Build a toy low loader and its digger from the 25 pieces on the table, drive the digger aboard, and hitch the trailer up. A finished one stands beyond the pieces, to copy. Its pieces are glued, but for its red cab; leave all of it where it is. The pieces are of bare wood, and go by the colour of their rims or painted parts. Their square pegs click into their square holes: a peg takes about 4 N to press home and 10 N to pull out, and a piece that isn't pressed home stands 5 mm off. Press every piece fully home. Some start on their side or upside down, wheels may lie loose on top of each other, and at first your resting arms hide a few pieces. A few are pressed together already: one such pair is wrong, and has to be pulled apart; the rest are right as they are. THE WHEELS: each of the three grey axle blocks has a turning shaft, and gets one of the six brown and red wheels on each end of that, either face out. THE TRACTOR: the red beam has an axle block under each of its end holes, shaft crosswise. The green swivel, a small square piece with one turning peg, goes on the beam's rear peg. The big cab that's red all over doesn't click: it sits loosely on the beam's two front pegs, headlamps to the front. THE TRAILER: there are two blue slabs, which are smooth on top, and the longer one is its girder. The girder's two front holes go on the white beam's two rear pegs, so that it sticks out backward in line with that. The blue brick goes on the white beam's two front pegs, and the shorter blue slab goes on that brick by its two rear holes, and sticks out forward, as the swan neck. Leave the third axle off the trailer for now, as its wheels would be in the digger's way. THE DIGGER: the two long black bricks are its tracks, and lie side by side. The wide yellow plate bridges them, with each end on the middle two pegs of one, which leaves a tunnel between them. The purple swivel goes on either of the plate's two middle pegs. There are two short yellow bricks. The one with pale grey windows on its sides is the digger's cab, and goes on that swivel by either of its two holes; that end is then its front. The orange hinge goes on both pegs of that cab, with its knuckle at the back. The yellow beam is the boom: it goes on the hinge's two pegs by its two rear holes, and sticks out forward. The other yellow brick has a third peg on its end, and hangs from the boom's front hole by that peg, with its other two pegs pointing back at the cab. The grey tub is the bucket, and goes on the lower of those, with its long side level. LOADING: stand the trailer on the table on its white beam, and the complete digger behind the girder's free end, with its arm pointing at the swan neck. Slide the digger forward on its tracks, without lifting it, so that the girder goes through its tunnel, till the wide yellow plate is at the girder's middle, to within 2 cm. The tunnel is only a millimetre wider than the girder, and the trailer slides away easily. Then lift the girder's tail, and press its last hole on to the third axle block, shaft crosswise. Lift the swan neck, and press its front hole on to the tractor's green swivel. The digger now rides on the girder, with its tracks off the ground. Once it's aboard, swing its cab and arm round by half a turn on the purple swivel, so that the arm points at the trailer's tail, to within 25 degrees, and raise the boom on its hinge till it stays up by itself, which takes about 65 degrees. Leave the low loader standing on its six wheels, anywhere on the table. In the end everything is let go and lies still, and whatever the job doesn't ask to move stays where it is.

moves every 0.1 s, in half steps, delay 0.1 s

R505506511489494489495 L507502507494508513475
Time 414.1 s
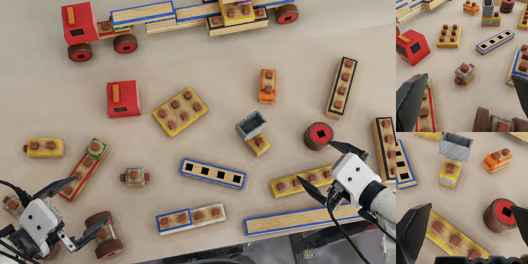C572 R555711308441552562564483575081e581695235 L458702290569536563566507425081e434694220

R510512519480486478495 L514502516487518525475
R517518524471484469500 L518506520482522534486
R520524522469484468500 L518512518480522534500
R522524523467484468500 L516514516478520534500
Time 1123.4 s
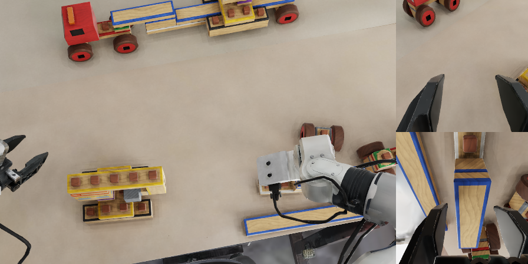C572 R554715302526597502494499600047e572652272 L430706314551551570581499442049e426667242

R498472500
R502488500
hold
R502498502
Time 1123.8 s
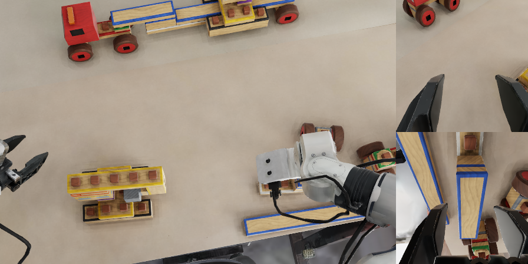C572 R554712301525597502494500600047e573650270 L430706314551551570581499442049e426667242

R502498502
R502498502
R502498504
R502498504
R502496504
R502496504
R502498504
R502498504
R502496504
R525484493501498506494
R548470481500496514494
R542474481499494512500
R541490476497488512500
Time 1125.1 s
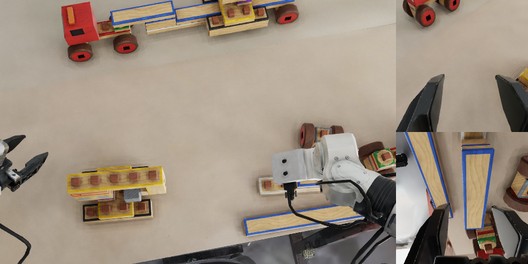C572 R560708299519598502496499600042e578650262 L430706314551551570581499442049e426667242

R554502472496486514500
R561502473498490516500
R555522476496488516500
R549540477496490514500
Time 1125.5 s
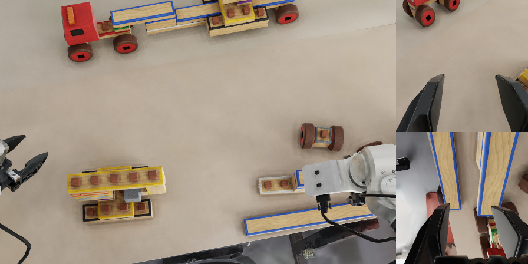C572 R570709294509600500491500600042e583652251 L430706314551551570581499442049e426667242

R547546479497492512500
R528530487499494508500
R517528494500496504500
R513532495500498504500
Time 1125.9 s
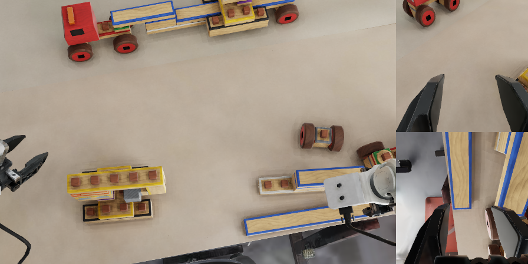C572 R575715291503600500488500599042e585653248 L430706314551551570581499442049e426667242

R513534493
R509530495
R506524497
R506520497498498502500
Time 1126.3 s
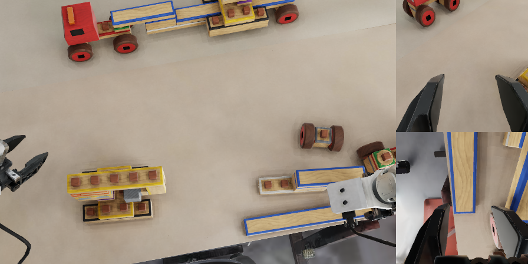C572 R577720290502600500487500599042e585654248 L430706314551551570581499442049e426667242

R506518497
R506518497
R504520496
R504516496
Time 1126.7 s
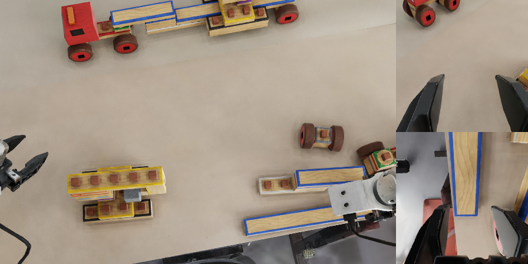C572 R579723290502600500486501599042e584654250 L430706314551551570581499442049e426667242

R502510496
R500504496
R500504496
R500504496
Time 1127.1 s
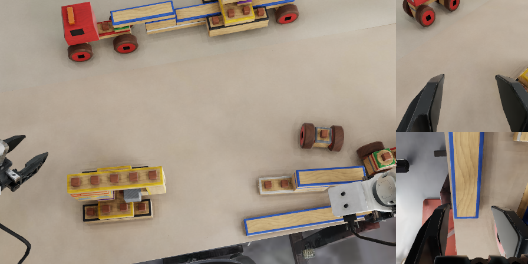C572 R579724290502600500486501599042e584654250 L430706314551551570581499442049e426667242

R500504496
R500504498
R500502498
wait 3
R500508498500500504500
R500512496
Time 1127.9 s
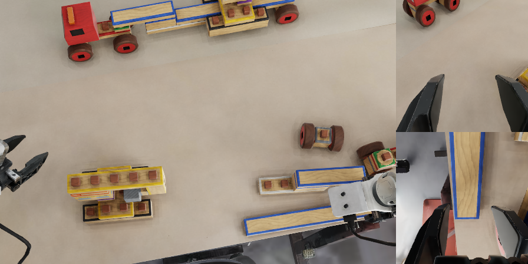C572 R579724289501600499486501599042e584654250 L430706314551551570581499442049e426667242

R500516496
R500514496500500502500
R500510496
R500504498
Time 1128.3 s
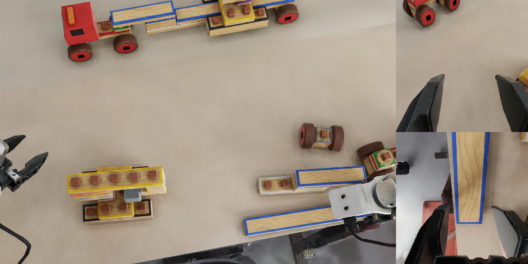C572 R579727289500600499486501599042e584654251 L430706314551551570581499442049e426667242

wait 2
R500504498
R500506498
R500510498
R500512500
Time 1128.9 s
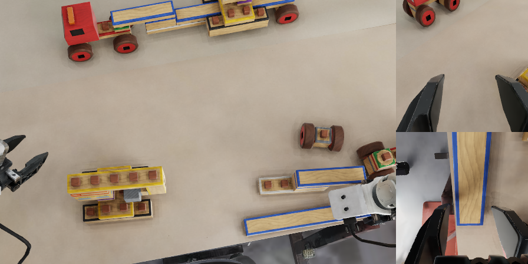C572 R579727289500600499486501599042e584654252 L430706314551551570581499442049e426667242

R500514500
R500514500
R502514498
R502512498
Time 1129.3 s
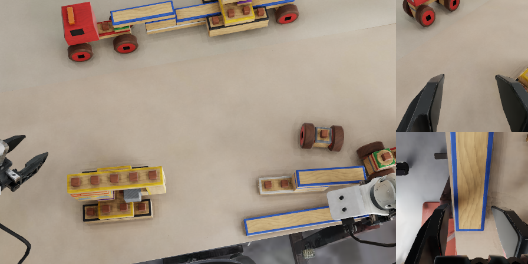C572 R579730289500600499485501599042e584655253 L430706314551551570581499442049e426667242

R502506498502500500460
R500502498502500500460
R500502498500500500470
R500502498500500500470
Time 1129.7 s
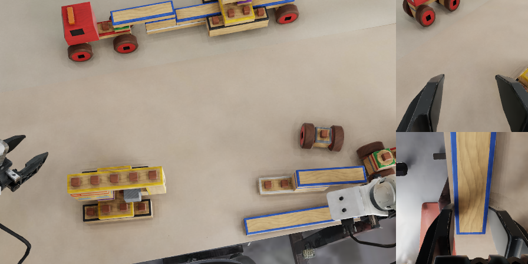C572 R579730289499600500486500599031e584655253 L430706314551551570581499442049e426667242

R502502498500500500470
R502494498
R502486498
R500460498
R498438502
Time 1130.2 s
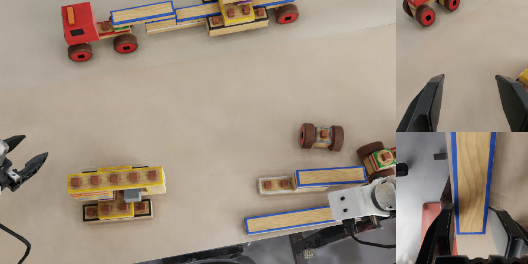C572 R579728289499600500486500599031e584655252 L430706314551551570581499442049e426667242

R498452502
R498478500
R500496500
R500496502
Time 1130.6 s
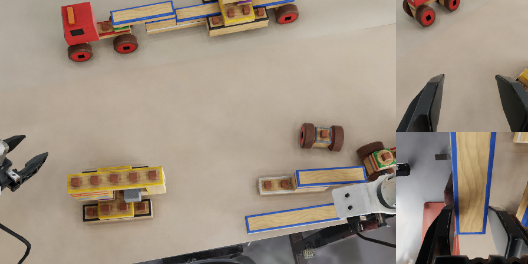C572 R579722288499600500486500599031e585654247 L430706314551551570581499442049e426667242

R500496504
R500496504
R500498504
R500498504
R500498504
R500498504
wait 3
R478490483
R456482465500502500490
R439480451
R433482456
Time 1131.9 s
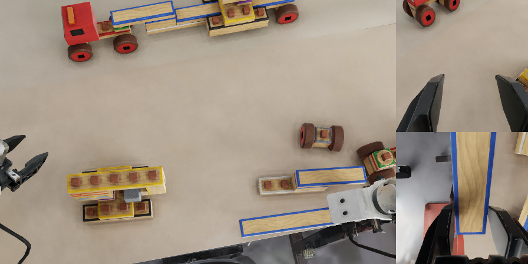C572 R573720284498600500488500599031e585654243 L430706314551551570581499442049e426667242

R426484461498502498490
R425484465
R422488475498506500490
R419492487498506500490
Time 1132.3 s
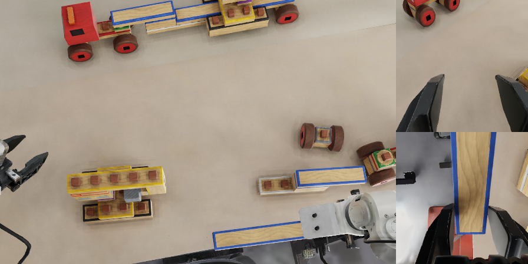C572 R560717279499600500489500599031e585654244 L430706314551551570581499442049e426667242

R420496495498506500490
R429502504496510500490
R432506516494510499490
R435506525496512500490
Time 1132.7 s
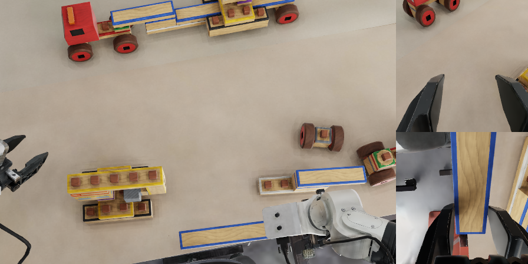C572 R546717280500600499488501599031e580651258 L430706314551551570581499442049e426667242

R452510549498512500490
R469514561498512500490
R478516570502508500490
R484508551
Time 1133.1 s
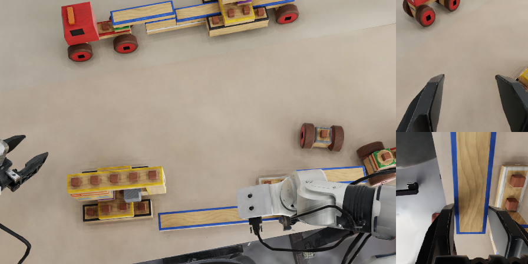C572 R538719289501600497493503600031e572650271 L430706314551551570581499442049e426667242

R493504545
R495504542
R497506542
R500504536
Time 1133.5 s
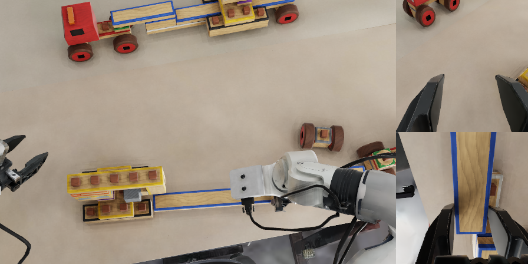C572 R537721296501600498494502600031e569651275 L430706314551551570581499442049e426667242

R501502530
R501502526
R501502522
R501502522
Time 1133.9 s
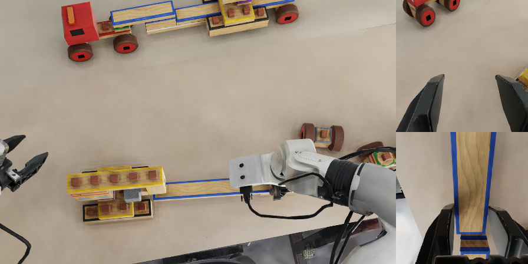C572 R537721300500600498494502600031e567652276 L430706314551551570581499442049e426667242

R500502520500502500490
R500500520
R500498514
R503498508
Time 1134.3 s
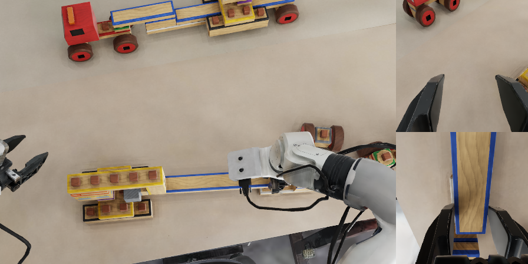C572 R536722303500600498495502600031e566653277 L430706314551551570581499442049e426667242

R502498504
R502498504
R502498504
R502498504
R502498504
R502498504
R502498504
R502498504
R502498504
R502498504
hold
R506500499
R511500493504500500490
R513500489
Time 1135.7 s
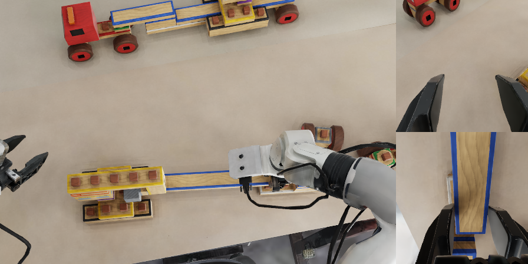C572 R537722303500600498495502600031e566653277 L430706314551551570581499442049e426667242

R514500487
R511500491
R509502495
R506504499
